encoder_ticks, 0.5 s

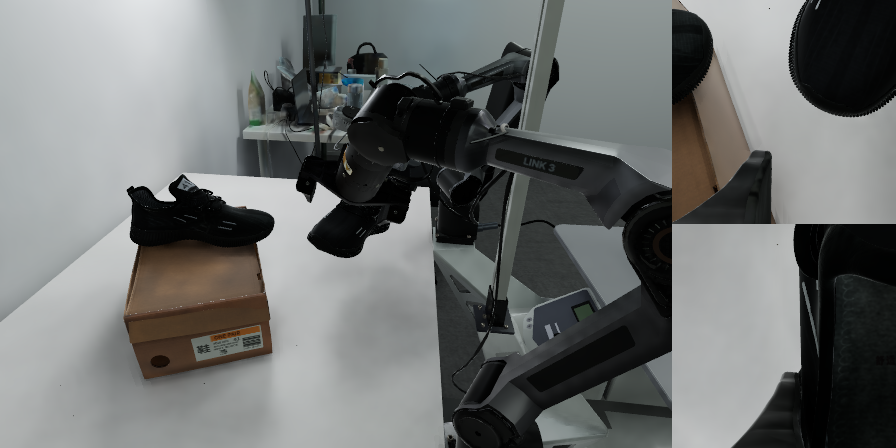R joints 19 52 -31 28 45 -69, 185 -162 142, 33 42 -84, 92 -35 19, 81. L joints -31 60 -59 -30 59 74, 199 91 267, 26 -62 -74, -95 -5 -30, 100. Camera 121 661 552, 14 -86 -48, -99 -16 0
2268,2644,1700,2365,2559,1260,81,1701,2730,1372,1712,2721,2893,100

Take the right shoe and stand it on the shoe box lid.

2446,2776,1550,2328,2519,1271,50,1701,2730,1372,1712,2721,2893,100
